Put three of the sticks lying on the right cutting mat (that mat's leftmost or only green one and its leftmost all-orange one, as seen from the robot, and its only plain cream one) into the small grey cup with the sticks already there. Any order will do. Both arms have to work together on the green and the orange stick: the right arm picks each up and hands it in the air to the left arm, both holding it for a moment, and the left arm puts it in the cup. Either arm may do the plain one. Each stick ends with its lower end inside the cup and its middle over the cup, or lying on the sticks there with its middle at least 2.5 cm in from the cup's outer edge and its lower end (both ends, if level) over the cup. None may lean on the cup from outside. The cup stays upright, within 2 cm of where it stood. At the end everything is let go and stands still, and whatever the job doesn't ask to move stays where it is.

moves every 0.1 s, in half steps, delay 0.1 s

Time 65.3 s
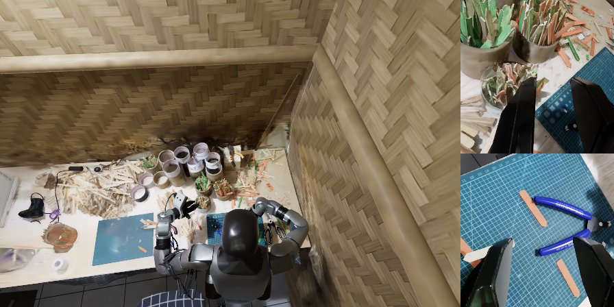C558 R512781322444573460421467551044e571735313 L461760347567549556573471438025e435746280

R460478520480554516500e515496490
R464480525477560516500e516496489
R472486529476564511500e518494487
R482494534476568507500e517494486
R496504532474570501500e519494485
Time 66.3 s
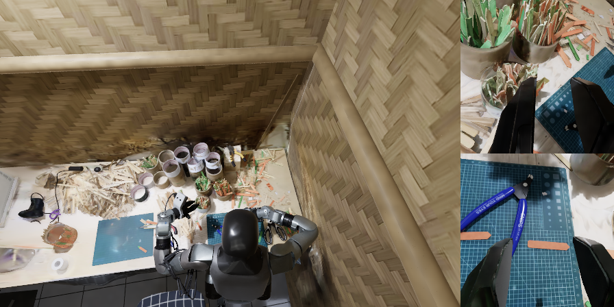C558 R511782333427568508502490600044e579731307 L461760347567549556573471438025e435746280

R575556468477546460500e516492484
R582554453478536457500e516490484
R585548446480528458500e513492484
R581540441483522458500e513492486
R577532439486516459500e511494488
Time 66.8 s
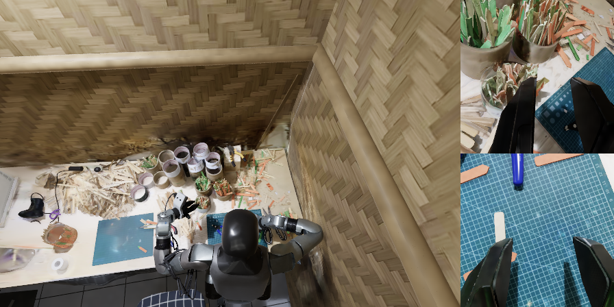C558 R528792325454588514529500596044e582728304 L461760347567549556573471438025e435746280

R569524442487510463500e509494489
R560518449488504469500e508496490
R546512458491502477500e506498491
R531508471494500485500e504500495
R516506481497500492500e502500496
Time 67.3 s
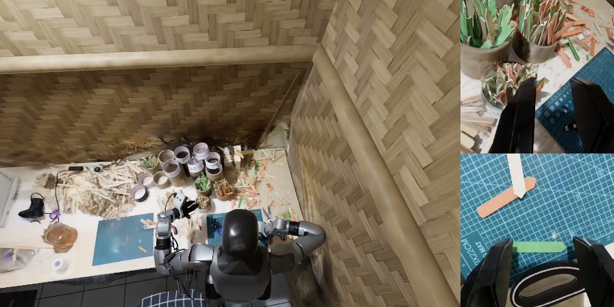C558 R539795317474596510534499594044e584727302 L461760347567549556573471438025e435746280

R508504490
R504504492
R501502494
R501502494
R501502494
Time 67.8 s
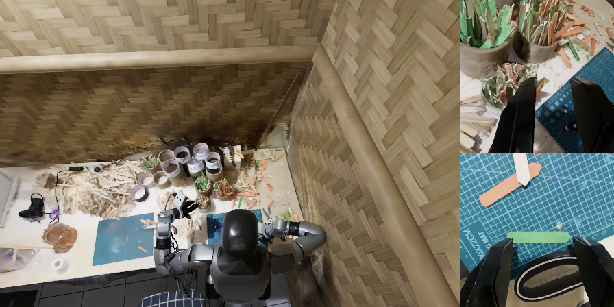C558 R539795316475596510534499594044e584727302 L461760347567549556573471438025e435746280

R501504494
R502504496
hold
hold
hold
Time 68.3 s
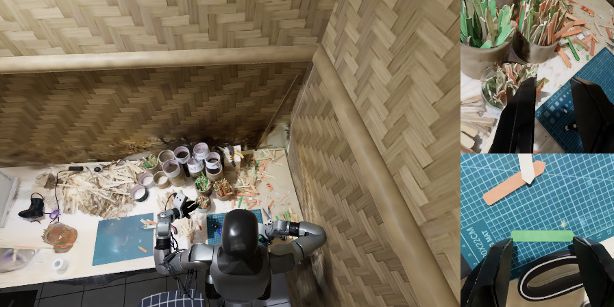C558 R540795315475596509534500594044e584727302 L461760347567549556573471438025e435746280

R500500500500500500522
R500500500500500500522
R500500500500500500513
hold
hold
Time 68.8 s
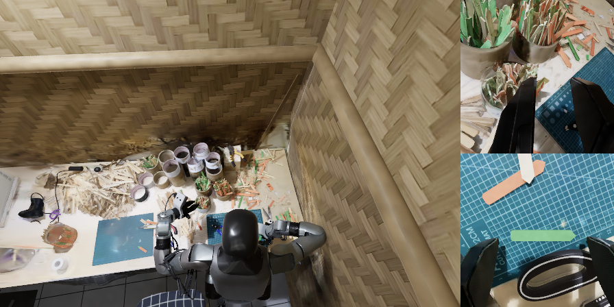C558 R540795315475596509534500594065e584727302 L461760347567549556573471438025e435746280

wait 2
R500506500
R500512500
R500516500
R500516500
R499514498
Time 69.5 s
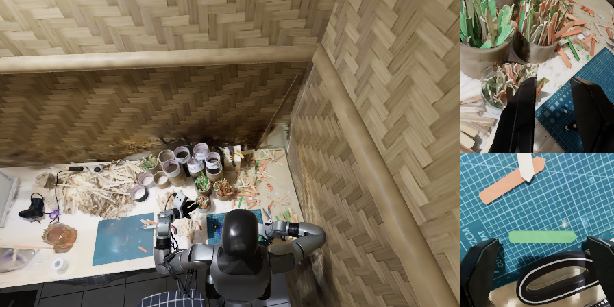C558 R540798315476597510534499594065e584728302 L461760347567549556573471438025e435746280

R498512501
R498510501
R498510501
R499508498
R497506499
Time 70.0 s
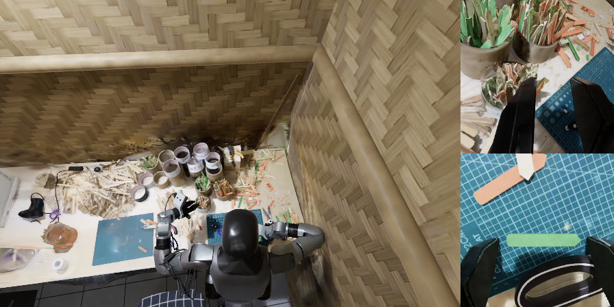C558 R540800315476597510534499594065e583730302 L461760347567549556573471438025e435746280

R499506498
R500500500
hold
R502498499
hold
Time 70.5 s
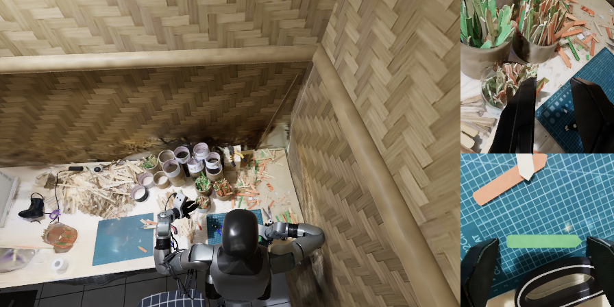C558 R540800315476596510534499594065e583730302 L461760347567549556573471438025e435746280

R500500500
hold
R499500498500500500478
R499500498500500500478
R499500498500500500487
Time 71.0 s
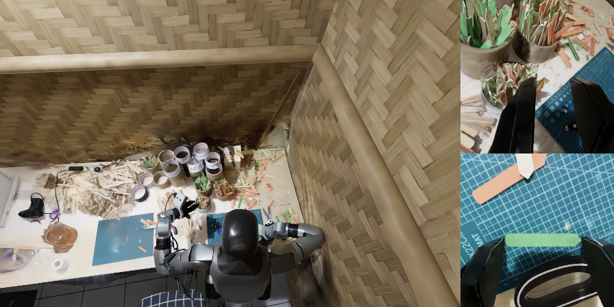C558 R540800315476596510534499594056e583729302 L461760347567549556573471438025e435746280

R499500498500500500488
R500500500500500500488
R500500500500500500488
R489488505505498504490
R479474512512496506490
R459450526522494514490
R448432538531492517490
R439424542536490521490
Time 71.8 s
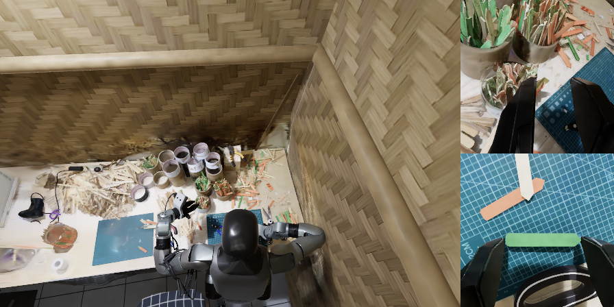C558 R534793318469593519530491595056e583729302 L461760347567549556573471438025e435746280

R435422543536490521490
R436424544536490521490
R433424544535490522490
R431426545536490524490
R430426546538490523490
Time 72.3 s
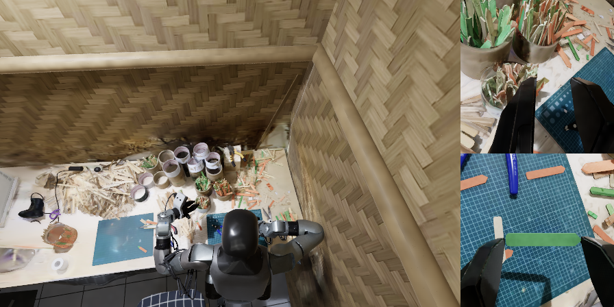C558 R520778327452579538526471592056e581727306 L461760347567549556573471438025e435746280

R428426547538492523490
R429426549538492523490
R432428549538492523490
R434428553539492522490e468492534
R429426556540492523490e463492535
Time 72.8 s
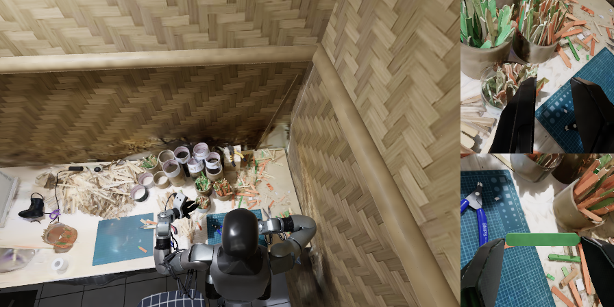C558 R505764335437558552525452584056e575729312 L461760347567549556573471438025e435746280

R430432553539492522490
R429434552538492523490
R429430556540494523490
R429428556540492523490
R428428554540492523490
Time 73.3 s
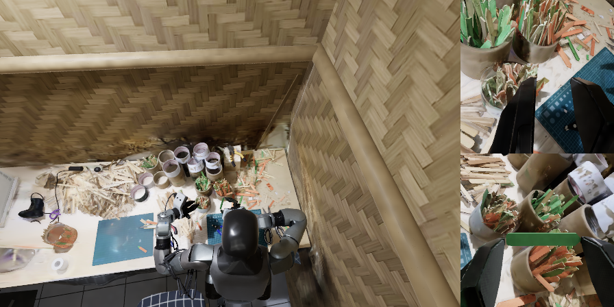C558 R489751345425532558528436572056e566729319 L461760347567549556573471438025e435746280

R428428554540492523490
R427428556540492523490
R455448541529496517490
R480468524516498509490
R498482511508500504490
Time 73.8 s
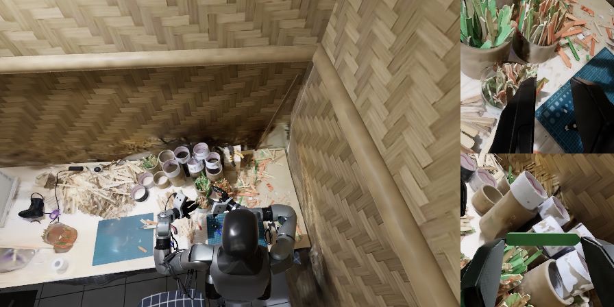C558 R476742353420511558533427559056e558729322 L461760347567549556573471438025e435746280

R498484508507500503490
R499482506507500503490
R500484507
R499486506
R499488506
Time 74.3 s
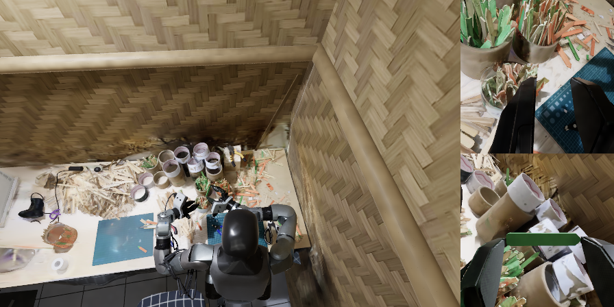C558 R476740353419509558533426558056e558729322 L461760347567549556573471438025e435746280

R501492504
R500496500
hold
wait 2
L506476508510500493500e501502502
L516426520532500480500e505508504
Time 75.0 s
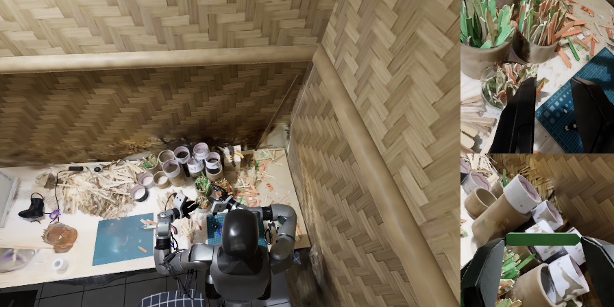C558 R476740354419508559534425557056e558729322 L461758348568545558572472437025e436747280

L523376526552498469500e509514506
L518378519550498470500e509512506
L510424508529500482500e504506502
L504470502512500492500
L503490501
